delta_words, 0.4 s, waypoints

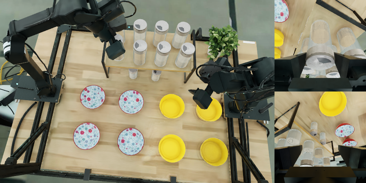R 231 652 258, -47 82 34, -58 0 -81, 80. L -70 654 427, 37 92 16, -39 0 92, 56. Camera 926, 2 95 32, 100 -2 0

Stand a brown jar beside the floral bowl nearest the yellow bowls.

R right 3 down 2 away 20 tipnear 2 cw 4 tipright 3 L left 3 up 5 near 54 cw 23 close 40
